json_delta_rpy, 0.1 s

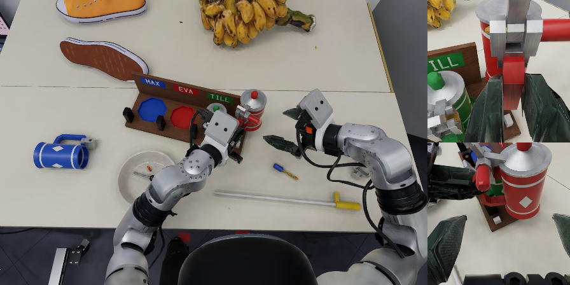R 335 -122 156, 50 69 -52, 74 -66 -16, 81. L 354 -41 127, 73 -60 -34, -63 -78 4, 14. Camera 79 30 678, 39 -2 -92, -5 -100 0

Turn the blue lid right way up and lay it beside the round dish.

{"right": {"position": {"x": 6.5, "y": -3.0, "z": 3.7}, "rotation": {"roll": -2.5, "pitch": -1.9, "yaw": 0.5}, "grip": 1.00}, "left": {"position": {"x": 3.2, "y": 6.9, "z": 14.6}, "rotation": {"roll": -0.8, "pitch": 0.6, "yaw": 0.8}, "grip": 0.00}}
